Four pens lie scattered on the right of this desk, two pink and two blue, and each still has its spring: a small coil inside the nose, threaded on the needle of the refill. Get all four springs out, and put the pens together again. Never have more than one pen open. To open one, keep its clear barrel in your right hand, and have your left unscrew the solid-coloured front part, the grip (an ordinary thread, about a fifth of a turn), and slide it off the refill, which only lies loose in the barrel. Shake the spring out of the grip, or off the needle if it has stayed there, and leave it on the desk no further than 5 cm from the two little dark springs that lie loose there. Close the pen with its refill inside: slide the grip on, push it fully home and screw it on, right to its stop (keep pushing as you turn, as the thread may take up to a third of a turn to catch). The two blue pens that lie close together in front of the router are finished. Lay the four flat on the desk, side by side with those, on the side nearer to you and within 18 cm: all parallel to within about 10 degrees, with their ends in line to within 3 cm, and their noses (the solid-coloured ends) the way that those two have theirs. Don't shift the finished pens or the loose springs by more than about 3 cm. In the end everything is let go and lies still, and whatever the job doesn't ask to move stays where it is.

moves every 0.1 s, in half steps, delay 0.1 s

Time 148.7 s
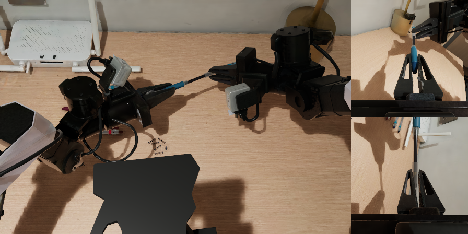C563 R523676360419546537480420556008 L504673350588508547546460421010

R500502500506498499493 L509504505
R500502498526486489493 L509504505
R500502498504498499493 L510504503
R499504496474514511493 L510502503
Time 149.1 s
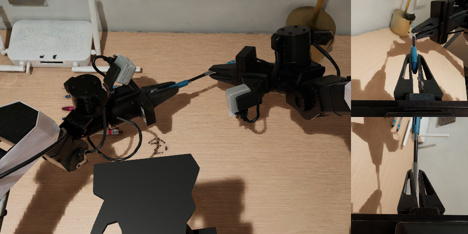C563 R523676360419545538478417552008 L506673351588508547546460421010

R499504496494502503493 L512500503
R498502498522486489493 L512504502
R500502498511494493493 L512504502
R500502498492506503493 L510502503
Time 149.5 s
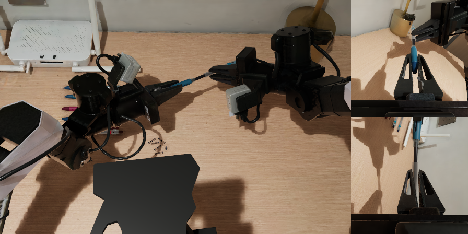C563 R523676360419545537477417551008 L508673352588508547546460421010

R500502500491504505493 L506500503
R498502498
hold
hold
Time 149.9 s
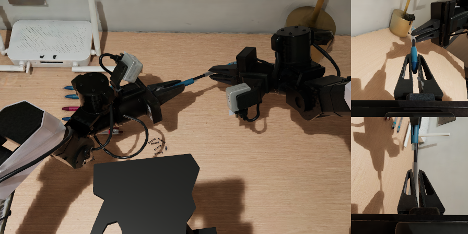C563 R523676360419545537479418554008 L508673352588508547546460421010

R500502500494504501493 L502498500
R500502500487508504493 L502496502
R500500498504498497493
R498500498524488489493
R498502498502498498493
